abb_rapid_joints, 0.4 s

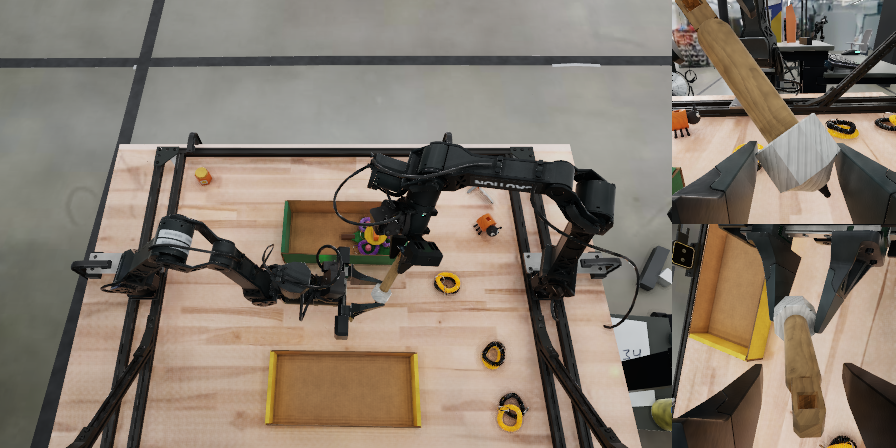R joints -17 103 88 -71 -36 -25, 3 -106 188, -55 24 -80, 83 24 -50, 43. L joints -6 128 50 75 -5 0, -45 -69 119, -3 -100 -3, -100 3 0, 41. Camera -301 6 1047, 41 1 -91, 0 -100 -1
T_ROB_R: MoveAbsJ [-16.6,103.1,87.7,-70.6,-36.4,-25.4], vmax, fine, tool0;
T_ROB_R: g_MoveTo 42.8;
T_ROB_L: MoveAbsJ [-5.6,127.7,50.5,75.1,-5.0,-0.2], vmax, fine, tool0;
T_ROB_L: g_MoveTo 41.2;

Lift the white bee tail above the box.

T_ROB_R: MoveAbsJ [-15.5,103.2,85.8,-68.0,-36.3,-24.5], vmax, fine, tool0;
T_ROB_R: g_MoveTo 39.8;
T_ROB_L: g_MoveTo 0.0;
